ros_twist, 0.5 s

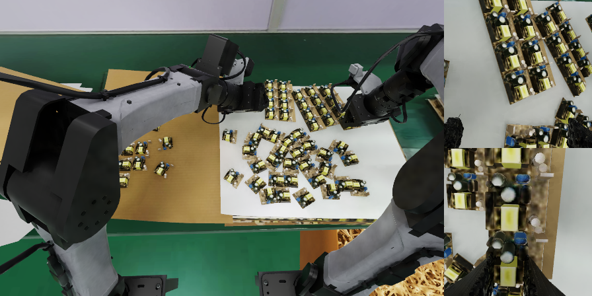R 368 -361 72, 19 7 -98, 19 -98 -3, 23. L 433 -118 73, 34 -67 -66, -39 -74 55, 77. Camera 45 -18 523, 49 -2 -87, -3 -100 1

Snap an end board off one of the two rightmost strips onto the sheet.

right_twist: {linear: {x: -0.117, y: 0.081, z: 0.024}, angular: {x: 0.00, y: -0.11, z: -0.18}}
right_gripper: {position: 0.000}
left_twist: {linear: {x: -0.034, y: -0.028, z: 0.016}, angular: {x: -0.40, y: 0.19, z: -0.09}}
left_gripper: {position: 0.078}
